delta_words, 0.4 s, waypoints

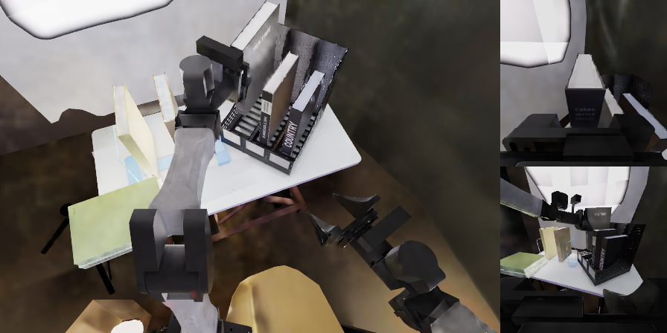R 165 579 184, -57 8 82, 82 0 57, 74. L -18 507 501, 50 15 86, 86 3 -51, 29. Camera 744, 0 90 44, 100 0 0

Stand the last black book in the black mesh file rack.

R up 1 tipaway 0 L down 100 away 5 tipnear 4 ccw 1 close 29
